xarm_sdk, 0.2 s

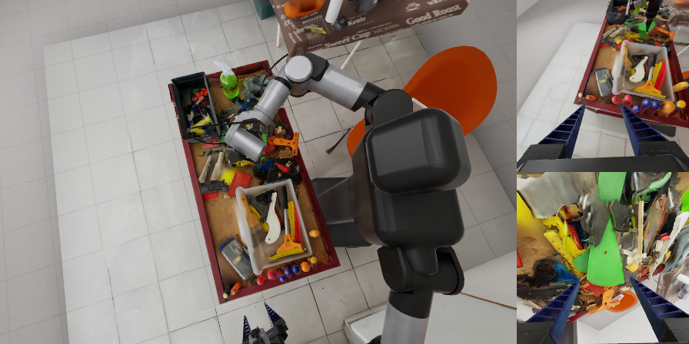R 368 -255 90, -11 -33 -94, 0 -94 34, 97. L 397 354 220, 35 -66 -66, -88 -47 0, 70. Camera 388 120 1060, -1 -25 -97, -100 3 1
right.set_servo_cartesian([367.8, -254.6, 90.1, 160.3, 5.8, -2.3])
right.set_gripper_position(795)
left.set_servo_cartesian([396.9, 353.7, 220.0, -179.8, -48.6, -62.2])
left.set_gripper_position(575)

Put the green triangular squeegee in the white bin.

right.set_servo_cartesian([365.5, -259.3, 75.8, 160.2, 6.0, -2.2])
right.set_gripper_position(790)
left.set_servo_cartesian([397.0, 353.8, 219.8, -179.9, -48.5, -62.1])
left.set_gripper_position(583)
